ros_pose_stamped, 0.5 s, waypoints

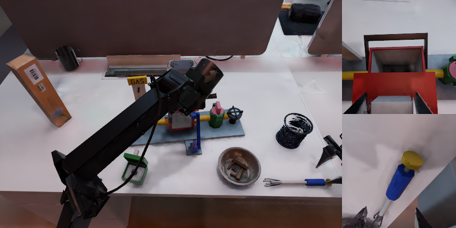R 304 -423 63, -3 33 -94, -92 -38 -10, 44. L 448 10 229, 69 10 -72, 14 -99 0, 36. Camera 0 1 707, 63 7 -77, 6 -100 -4
right_pose: {position: {x: 0.3038, y: -0.4229, z: 0.0629}, orientation: {x: -0.823, y: 0.542, z: 0.105, w: 0.130}}
right_gripper: {position: 0.0437}
left_pose: {position: {x: 0.4479, y: 0.0102, z: 0.2285}, orientation: {x: -0.925, y: -0.065, z: -0.373, w: 0.027}}
left_gripper: {position: 0.0359}

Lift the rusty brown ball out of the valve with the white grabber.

right_pose: {position: {x: 0.3056, y: -0.4357, z: 0.0527}, orientation: {x: -0.705, y: 0.684, z: 0.131, w: 0.135}}
right_gripper: {position: 0.0444}
left_gripper: {position: 0.0242}
